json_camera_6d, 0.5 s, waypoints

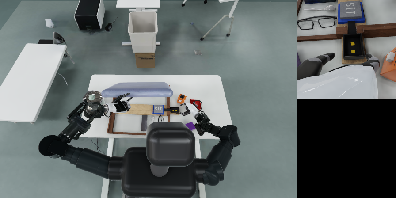R 253 84 1312, -72 33 61, 8 -83 55, 59, tips 9 145 168, 8 216 171, -6 152 121, -27 157 118, -48 161 114. L -118 -19 1017, 64 -75 15, 18 33 93, 60, tips 38 116 191, 41 188 195, 43 128 145, 61 132 143, 79 133 137. Camera 1241, -1 -50 -86
{"right": {"position": [0.253, 0.084, 1.312], "rotation": [-0.690, -0.445, -0.571, 0.080, -0.831, 0.551], "gripper": 0.059, "thumb": [0.009, 0.145, 0.168], "index": [0.008, 0.216, 0.171], "middle": [-0.006, 0.152, 0.121], "ring": [-0.027, 0.157, 0.118], "little": [-0.048, 0.161, 0.114]}, "left": {"position": [-0.118, -0.019, 1.017], "rotation": [0.748, 0.568, -0.343, 0.177, 0.328, 0.928], "gripper": 0.060, "thumb": [0.038, 0.116, 0.191], "index": [0.041, 0.188, 0.195], "middle": [0.043, 0.128, 0.145], "ring": [0.061, 0.132, 0.143], "little": [0.079, 0.133, 0.137]}}

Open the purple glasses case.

{"right": {"position": [0.327, 0.181, 1.236], "rotation": [-0.259, -0.881, -0.396, 0.282, -0.461, 0.841], "gripper": 0.065, "thumb": [0.009, 0.145, 0.168], "index": [0.008, 0.216, 0.171], "middle": [-0.006, 0.152, 0.121], "ring": [-0.027, 0.157, 0.118], "little": [-0.048, 0.161, 0.114]}, "left": {"position": [-0.118, -0.019, 1.017], "rotation": [0.749, 0.567, -0.344, 0.176, 0.330, 0.927], "gripper": 0.065, "thumb": [0.038, 0.116, 0.191], "index": [0.041, 0.187, 0.195], "middle": [0.043, 0.128, 0.145], "ring": [0.061, 0.132, 0.143], "little": [0.079, 0.133, 0.137]}}
